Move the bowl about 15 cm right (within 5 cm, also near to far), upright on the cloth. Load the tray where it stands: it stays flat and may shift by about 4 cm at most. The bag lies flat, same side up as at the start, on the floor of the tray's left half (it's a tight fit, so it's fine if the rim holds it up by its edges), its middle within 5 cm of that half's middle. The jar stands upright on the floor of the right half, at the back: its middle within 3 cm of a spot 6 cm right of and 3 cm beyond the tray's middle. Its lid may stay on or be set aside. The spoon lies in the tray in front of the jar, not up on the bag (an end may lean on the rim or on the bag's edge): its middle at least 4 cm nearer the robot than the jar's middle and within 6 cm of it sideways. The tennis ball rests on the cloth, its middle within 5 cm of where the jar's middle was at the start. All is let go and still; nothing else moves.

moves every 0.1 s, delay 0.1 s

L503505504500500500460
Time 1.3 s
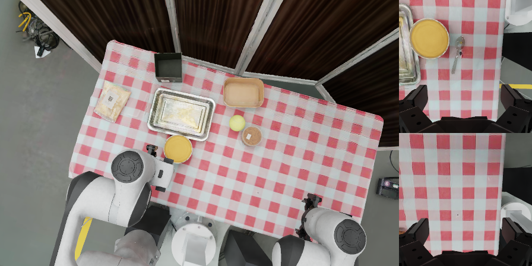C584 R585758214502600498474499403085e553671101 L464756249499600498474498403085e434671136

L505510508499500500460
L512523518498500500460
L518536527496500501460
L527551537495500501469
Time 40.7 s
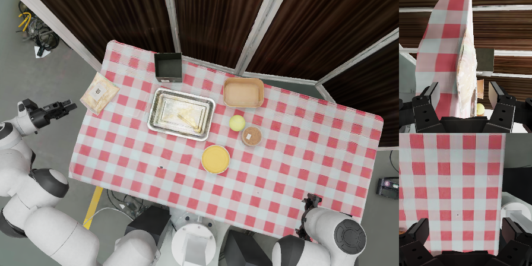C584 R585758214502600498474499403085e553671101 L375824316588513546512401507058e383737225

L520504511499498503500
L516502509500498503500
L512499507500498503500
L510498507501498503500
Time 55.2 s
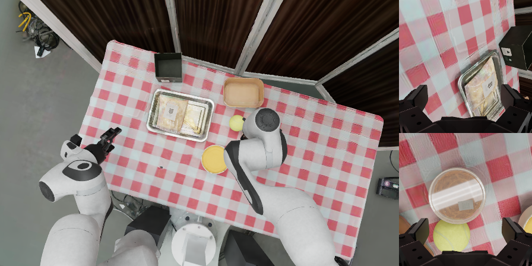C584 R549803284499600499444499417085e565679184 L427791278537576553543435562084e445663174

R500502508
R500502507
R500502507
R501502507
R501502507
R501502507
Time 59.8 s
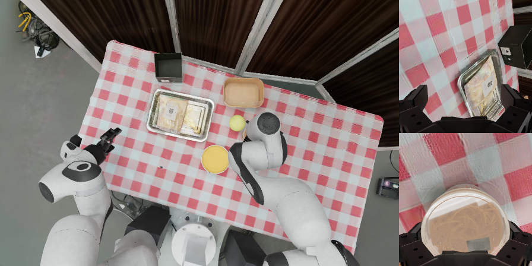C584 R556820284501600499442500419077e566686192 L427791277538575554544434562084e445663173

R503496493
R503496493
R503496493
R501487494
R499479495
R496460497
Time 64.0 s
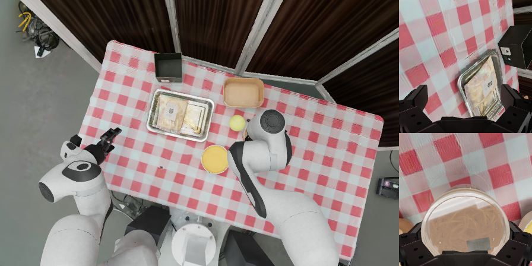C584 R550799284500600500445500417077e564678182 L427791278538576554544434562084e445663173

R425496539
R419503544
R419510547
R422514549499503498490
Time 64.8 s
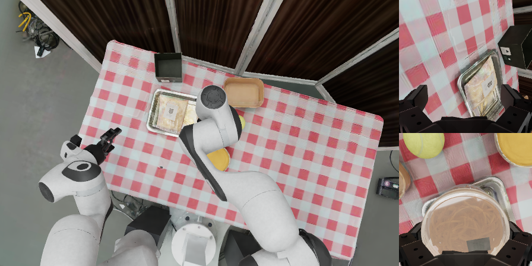C584 R505797300497600499446497416077e551692196 L427791278538576554544434562084e445663173

R479544529501503496490
R492549522501503496490
R499550518502503496490
R501543517503503496490
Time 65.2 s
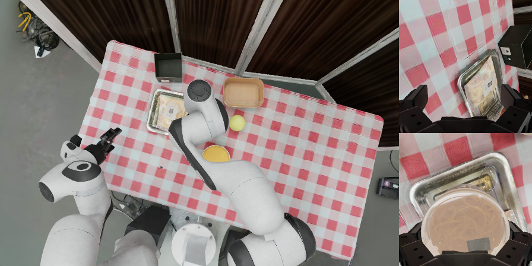C584 R500807303497600496445495417077e547701202 L427791278538576554544434562084e445663174

R499535516504502496490
R497527516504502496490
R496521515505502496490
R497519515505502496490
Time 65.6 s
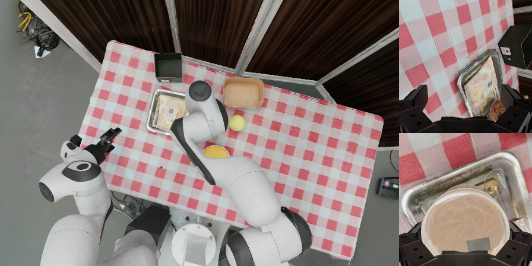C584 R500814303497600495445494417077e547705205 L427791278538576554544434562084e445663174

R497518514505502496490
R498516514505502496490
R498514514505502496490
R498512514505502496514
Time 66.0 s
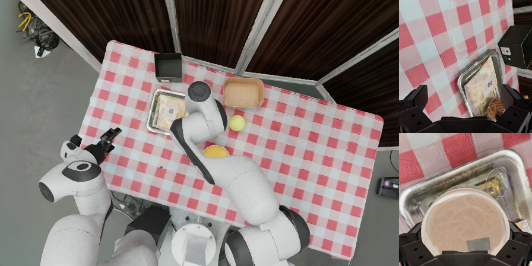C584 R500816303497600496445495417077e546706205 L427791278538576554544434562084e445663174

R498511514505502496507
R498511513505502497507
R498511511504502497500
R498510507502501498500
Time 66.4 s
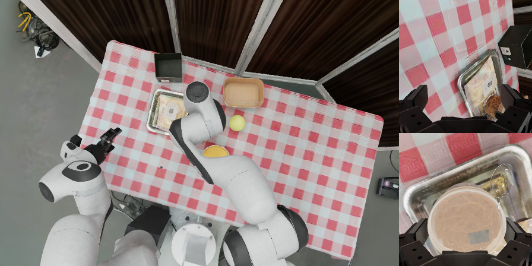C584 R499817306499600499444498417085e545707206 L427791278538576554544434562084e445663174

R500507505
R501505505
R502504504
R502504503
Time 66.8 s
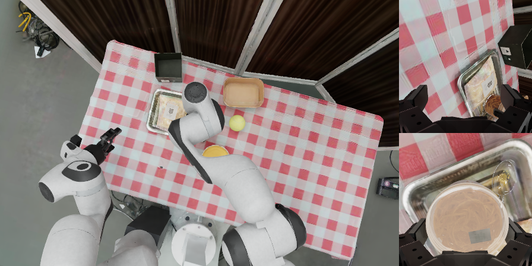C584 R499818306499600499444499417085e544708206 L427791278538576554544434562084e445663174

R501505503
R501505502
R501505502
R501505502
R501505502
R501505502
R501504502
R501503502
R500502502
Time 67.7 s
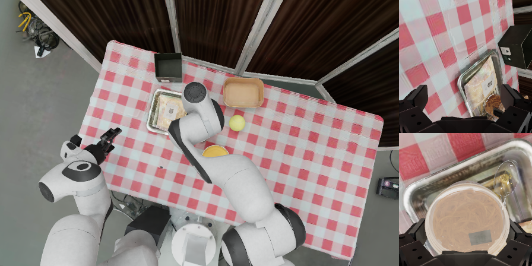C584 R500819306500600499444500417085e544709206 L427791278538576554544434562084e445663174

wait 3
R500495501
R500489501
R500483501
R501478499
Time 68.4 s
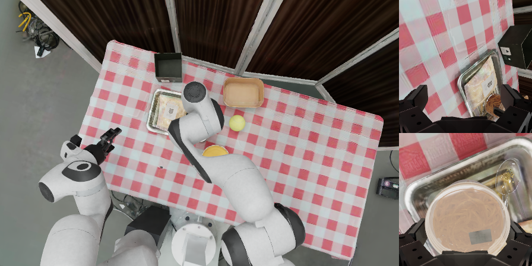C584 R499818308500600500444500417085e544709206 L427791278538576554544434562084e445663174

R501473497
R502468494
R512462489498502500500
R522457484497504500500
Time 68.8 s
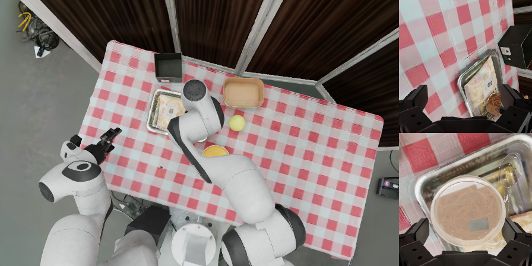C584 R499812310500600503443502418085e545707205 L427791278538576554544434562084e445663174

R546467476497508500500
R568480467496511500500
R582492459495514501500
R587499456496515502500
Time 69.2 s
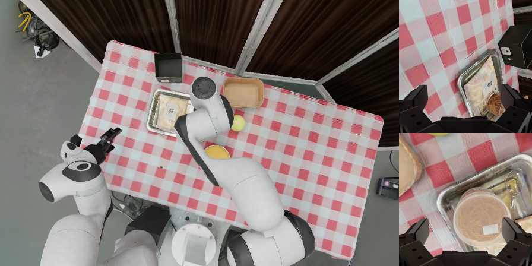C584 R514805309502600502437503423085e550700202 L427791278538576554544434562084e445663174

R579501456498515503500
R569500456498513503500
R549497460499510503500
R533495465499508503500
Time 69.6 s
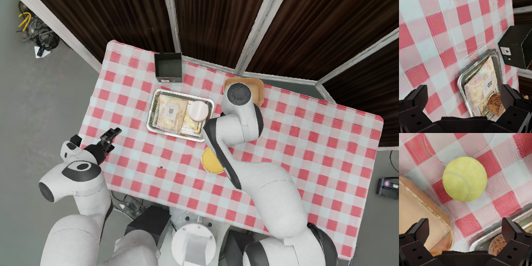C584 R538808303503600501427503432085e557693198 L427791278538576554544434562084e445663174

R515494471499504503500
R505494476499503503500
R499494480499502503500
R498495483499501503500
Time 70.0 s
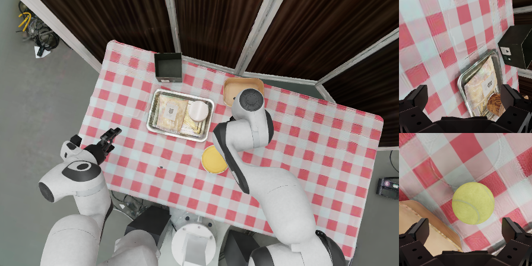C584 R542807300503600501425503434085e559690195 L427791278538576554544434562084e445663174

R498495484499501503500
R498495484499501503500
R498495484499501503500
R498495485499501503500
R498495485499501503500
R498495485499501503500
R498495485499501503500
R498495485499501503500
R499496485
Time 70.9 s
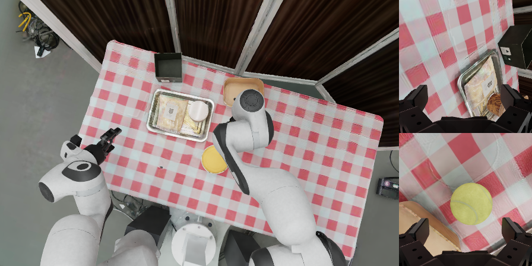C584 R541806299502600501424502435085e559689194 L427791278538576554544434562084e445663174

R500498488
R501500492
R501502495
R501503497
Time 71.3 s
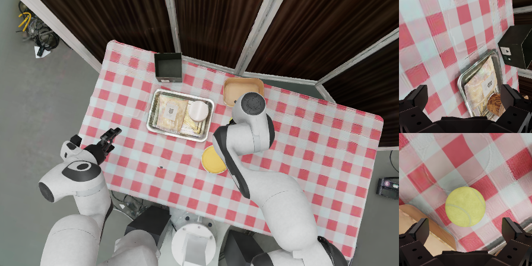C584 R541805296501600500423501436085e559687193 L427791278538576554544434562084e445663174

R501503498
R501503498
R500503498
R500503498
R500502499
R500502499
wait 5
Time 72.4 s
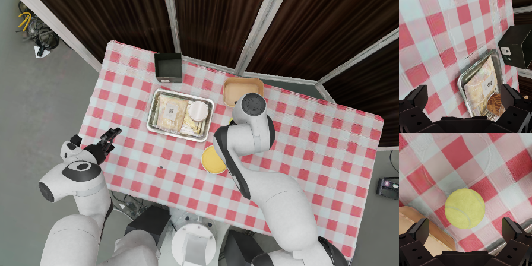C584 R542806296501600500423501436085e559687193 L427791278538576554544434562084e445663174

hold
hold
hold
hold
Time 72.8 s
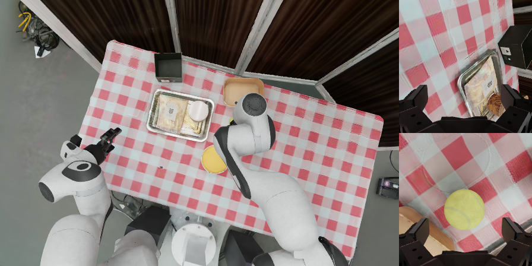C584 R542806295500600500424500435085e560687193 L427791278538576554544434562084e445663174

R499508501
R500515501
R500526501
R501535502
R501539504
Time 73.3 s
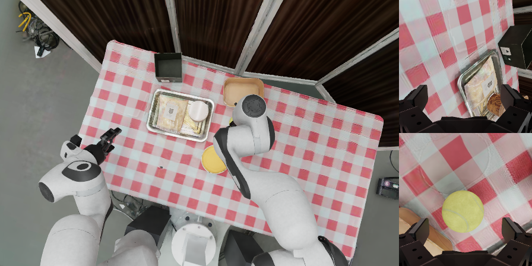C584 R541810295500600500424500435085e560688194 L427791278538576554544434562084e445663174

R502538505
R503531506
R503523506
R503516507
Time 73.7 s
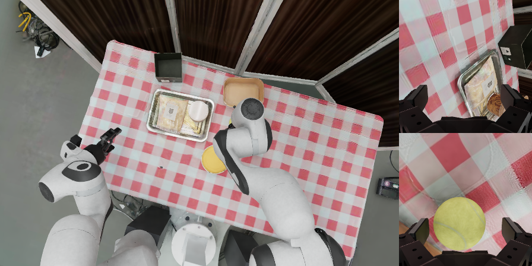C584 R541819294499600499424499435085e560691197 L427791278538576554544434562084e445663174

R503513508
R503510508
R503508508
R503507508500500498460
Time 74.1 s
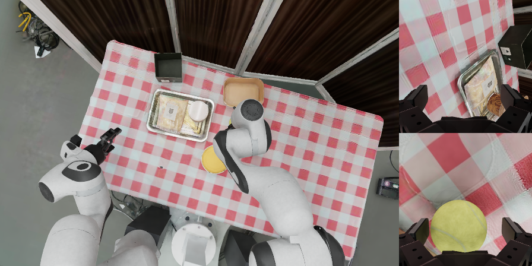C584 R541821294498600500424498435085e560692198 L427791278538576554544434562084e445663174

R503506508500500498460
R503505508500500498460
R502504507500500498460
R501504507500500498460
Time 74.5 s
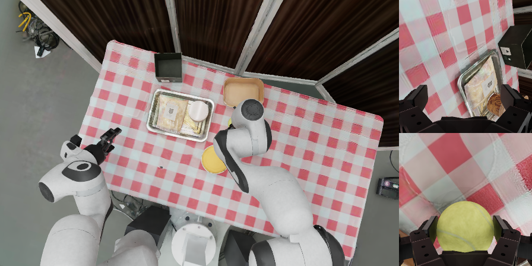C584 R541821294498600500424499435062e560693198 L427791278538576554544434562084e445663174

R501504506500500498460
R501504506500500498460
R501504507
R501504506
R501504506
R501504506
R501499506
R501494506
R501483506
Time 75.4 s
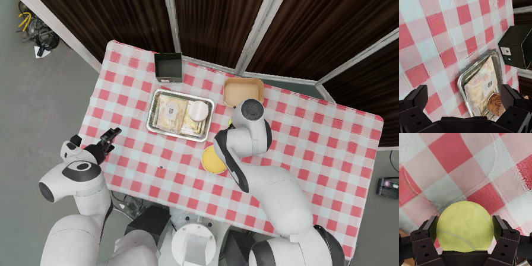C584 R541821295498600500424499435062e560692198 L427791278538576554544434562084e445663174

R501473505
R501470502
R502469499
R501476496
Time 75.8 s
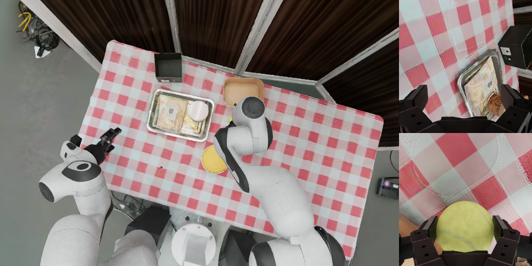C584 R542816297499600502424500435062e560691197 L427791278538576554544434562084e445663174

R501484495
R500490494
R500494494
R500495494
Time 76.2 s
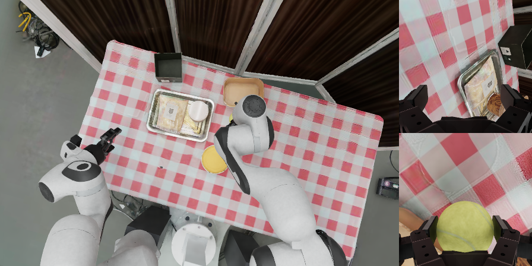C584 R542813297499600502424500435062e560690196 L427791278538576554544434562084e445663174

R500495494
R500495494
R500495494
R500494495
R500494498
R501495499
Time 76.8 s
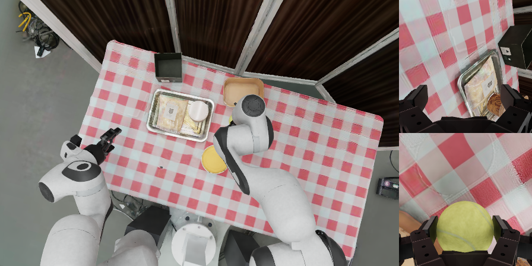C584 R541812296500600500424499435062e560690196 L427791278538576554544434562084e445663174

R502497500
R502498500
R502499500
hold
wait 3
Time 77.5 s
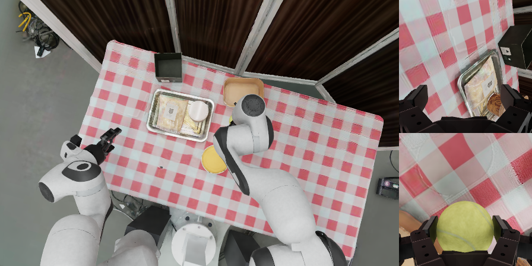C584 R542812296500600499424500435062e559689195 L427791278538576554544434562084e445663174

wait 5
R506500494
R511500488
R525500473
R536500459
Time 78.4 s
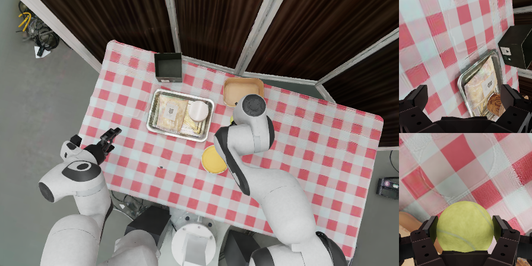C584 R544812295501600499423500436062e560688194 L427791278538576554544434562084e445663174

R537506456
R534512458502498502490
R521519470503498502490
R509525481503498502490
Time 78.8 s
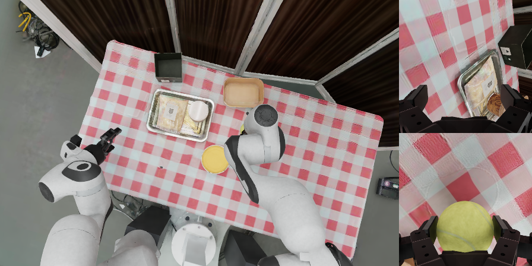C584 R555814284502600497423500436062e562684190 L427791278538576554544434562084e445663174

R501523490503498502490
R498519496503498502490
R498517500503498502490
R498517502503498502490
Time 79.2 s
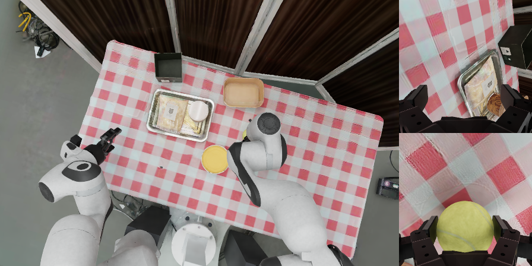C584 R556818281502600497423500436062e563684190 L427791278538576554544434562084e445663174

R498515502503498502490
R499513502503498502490
R499511502503498502522
R499509502503498501522
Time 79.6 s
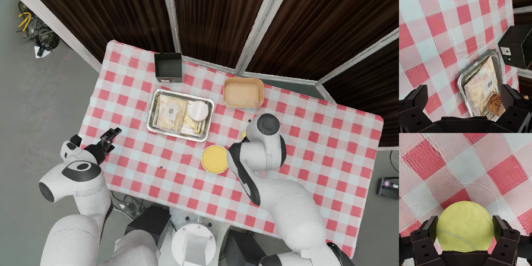C584 R555820281501600498423499436062e563685191 L427791278538576554544434562084e445663174

R499508502503498501522
R499508501502498501516
R499508501502498501507
R499508501502498501500
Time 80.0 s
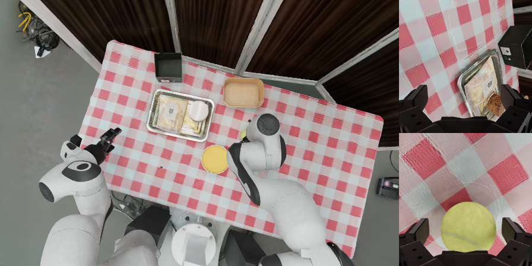C584 R555820282501600498423500436085e563685191 L427791278538576554544434562084e445663174

R499508501502498501500
R499508501502498501500
R499508501502498501500
R500507500
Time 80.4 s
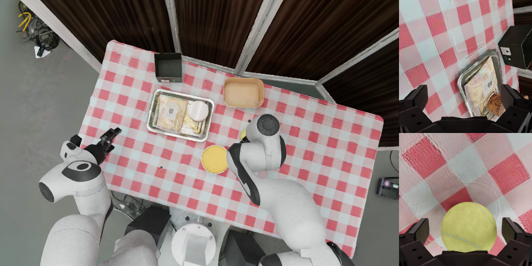C584 R555821282501600499424500436085e563685191 L427791278538576554544434562084e445663174

R500504500
hold
hold
hold
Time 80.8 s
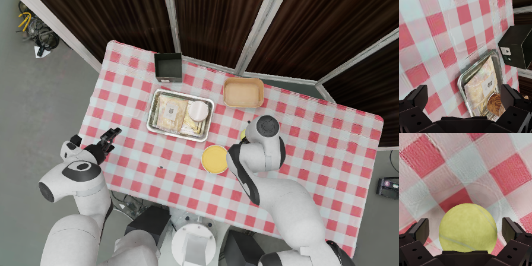C584 R555822282501600500424500435085e563686192 L427791278538576554544434562084e445663174

hold
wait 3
R500492500
R500484500
R500464499
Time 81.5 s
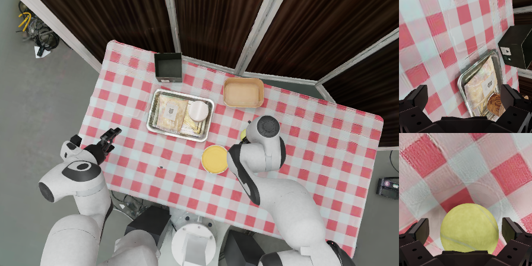C584 R556822282501600500424500435085e563685191 L427791278538576554544434562084e445663174

R501444497
R513431482
R525425467
R540433448
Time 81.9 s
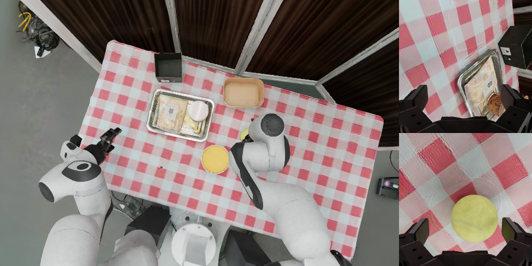C584 R558808283501600502424502435085e564679183 L427791278538576554544434562084e445663174

R550444434
R550456430
R546463431
R533471444
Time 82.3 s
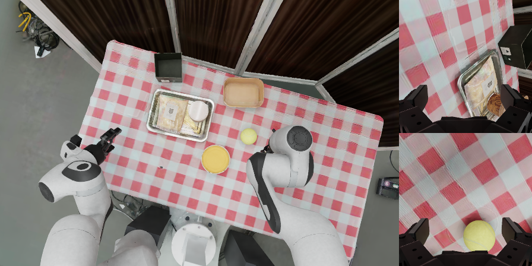C584 R575794268501600502424502435085e566670168 L427791278538576554544434562084e445663174

R521476456
R508484470
R500490480
R496494487
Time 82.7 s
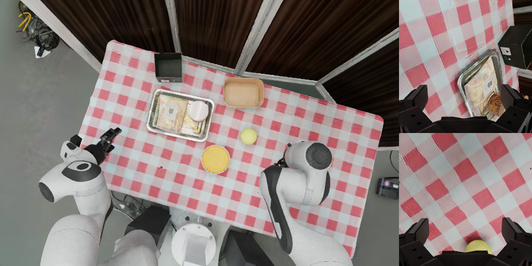C584 R581789260502600502424502435085e566666158 L427791278538576554544434562084e445663174

R496495490
R496495492
R496495492
R496495493
R496495493
R496494493
R496494493
R496494493
R496494493
R496494493
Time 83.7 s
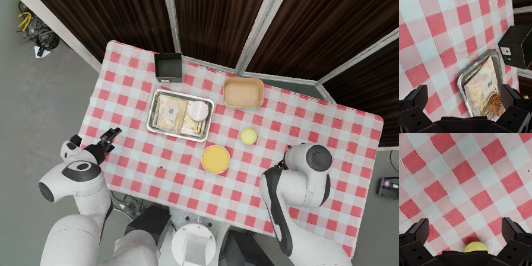C584 R581790259501600501424502435085e566666157 L427791278538576554544434562084e445663174

R496495494
R497496496
R498498497
R498499498
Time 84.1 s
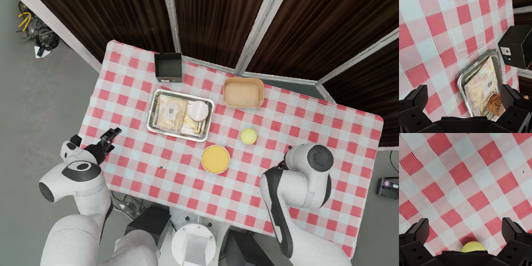C584 R581788258501600500424501435085e566666156 L427791278538576554544434562084e445663174

R498500498
R498501498
R498501499
R498500499
hold
hold
hold
R498500499
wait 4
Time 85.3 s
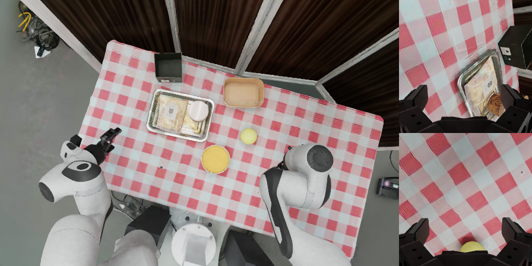C584 R580788257500600500424500435085e566666156 L427791278538576554544434562084e445663174

hold
hold
hold
hold
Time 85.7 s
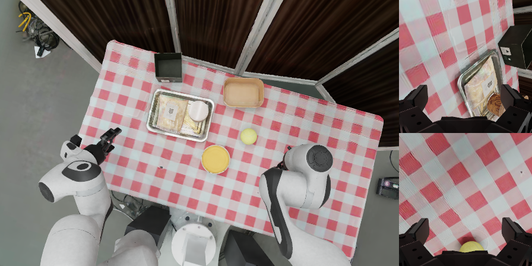C584 R580788257500600500424500435085e566666156 L427791278538576554544434562084e445663174

hold
hold
hold
hold
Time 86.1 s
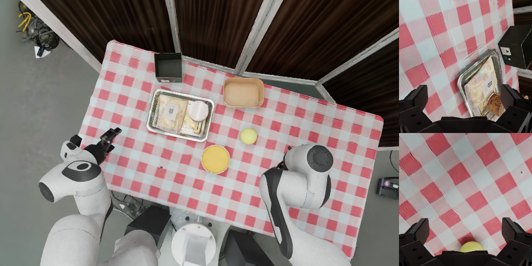C584 R580788257500600500424500435085e566666156 L427791278538576554544434562084e445663174

hold
hold
hold
hold
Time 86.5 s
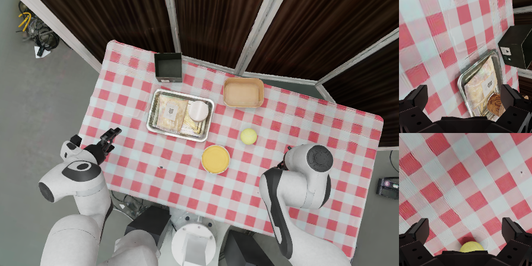C584 R580788257500600500424500435085e566666156 L427791278538576554544434562084e445663174

done
